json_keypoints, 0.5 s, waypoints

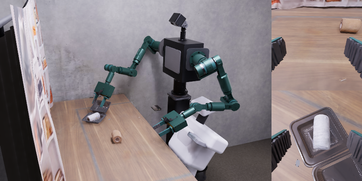R 624 -40 128, 53 29 -80, 48 -88 0, 80. L 355 464 115, 92 0 -38, 0 -100 1, 80. Camera 943 1678 866, -32 -88 -34, -94 34 0
{"right": {"points": [560.7, -75.4, 223.7, 600.1, 3.6, 128.3, 648.3, -84.0, 128.0]}, "left": {"points": [244.5, 464.3, 161.0, 355.4, 414.0, 115.5, 355.3, 514.0, 114.5]}}

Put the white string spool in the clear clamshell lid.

{"right": {"points": [553.7, -77.6, 229.4, 592.9, 0.7, 133.5, 640.8, -86.0, 133.5]}, "left": {"points": [243.3, 462.8, 160.0, 354.2, 412.5, 114.3, 354.0, 512.5, 113.3]}}
